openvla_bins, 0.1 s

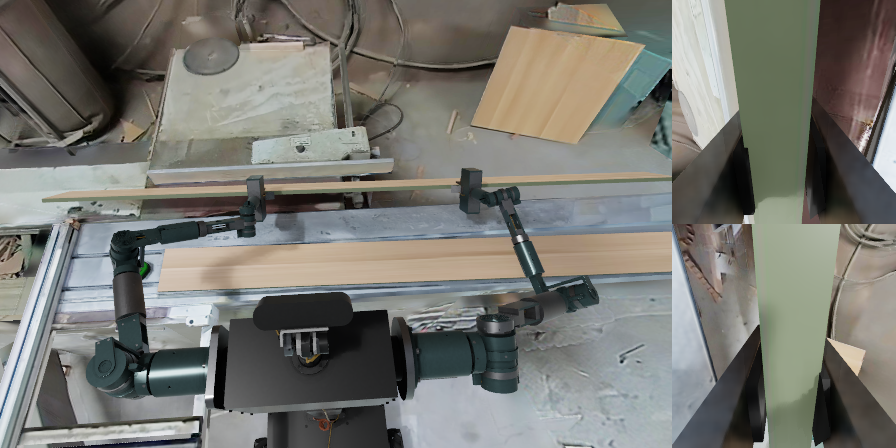R 472 -147 1441, -2 -26 97, -3 -97 -26, 15. L -279 -120 1426, -3 -27 96, 3 96 27, 16. Camera 1328, 0 -47 -88

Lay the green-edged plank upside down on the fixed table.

124 128 128 128 128 128 0 124 128 128 128 128 128 0
